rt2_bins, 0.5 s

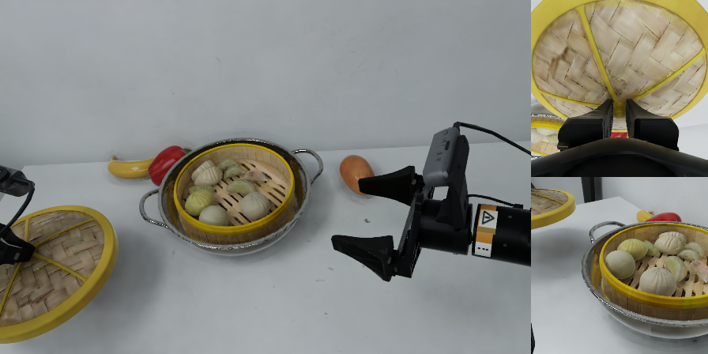R 315 -83 183, 43 87 -25, 89 -45 -1, 98. L 297 370 154, 40 -17 -90, 35 94 -3, 13. Camera 9 7 551, 72 5 -70, 1 -100 -7

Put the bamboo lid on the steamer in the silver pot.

0 128 128 128 128 128 128 4 128 128 128 128 128 128 255
